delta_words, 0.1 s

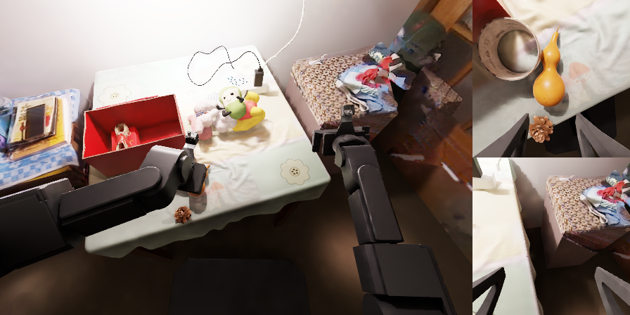R 300 512 388, 10 53 84, 99 -16 -2, 99. L -116 522 226, 7 98 19, 97 -3 -23, 50. Base. Camera 621, 1 86 50, 100 -1 0

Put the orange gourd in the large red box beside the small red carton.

R right 0 L left 3 down 16 near 7 tipnear 2 tipleft 1 open 1 B500500500
